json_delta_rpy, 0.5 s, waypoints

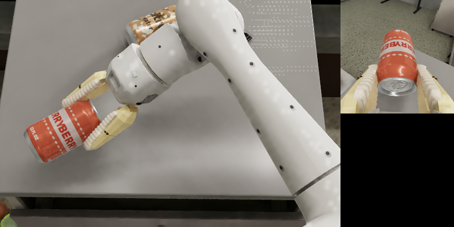R 531 102 86, -41 78 -47, 86 50 9, 64. Camera 163 -42 913, 42 0 -91, 0 -100 0

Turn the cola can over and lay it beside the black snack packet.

{"arm": {"position": {"x": 58.2, "y": -108.2, "z": 13.2}, "rotation": {"roll": 1.4, "pitch": -32.3, "yaw": -14.4}, "grip": 0.35}}
